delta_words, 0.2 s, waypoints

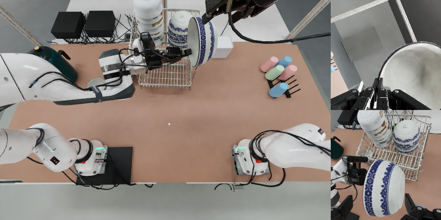R 135 243 349, -38 84 39, 91 26 31, 89. L 87 404 402, 98 -19 8, -14 -90 -41, 5. Camera 936, -1 93 36, 100 2 0

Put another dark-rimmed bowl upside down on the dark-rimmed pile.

R left 4 down 2 near 10 tipnear 1 ccw 1 tipleft 2 open 1 L away 3 tipaway 0 close 5
